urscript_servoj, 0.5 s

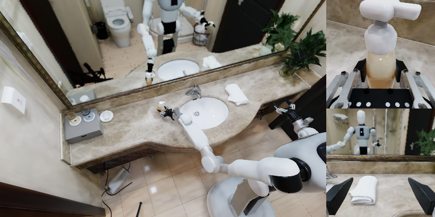R joints -94 91 50 128 7 -2 -14, 435 -311 246, 100 -2 2, -2 -100 1, 103. L joints 26 -63 -15 -51 -35 18 -20, 768 505 54, 83 38 -41, 42 -91 0, 47. Camera 23 748 1217, 53 -19 -83, -33 -94 1
servoj([-1.6446, 1.5893, 0.8649, 2.2365, 0.1296, -0.0400, -0.2524]) # right
rq_move(0) # right
servoj([0.4536, -1.1080, -0.2643, -0.8926, -0.6047, 0.3103, -0.3474]) # left
rq_move(138) # left

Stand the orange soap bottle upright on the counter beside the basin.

servoj([-1.6730, 1.5038, 0.8255, 2.2367, 0.1782, -0.0267, -0.1661]) # right
servoj([0.5226, -1.0803, -0.2807, -1.1233, -0.6203, 0.4536, -0.4145]) # left
rq_move(246) # left
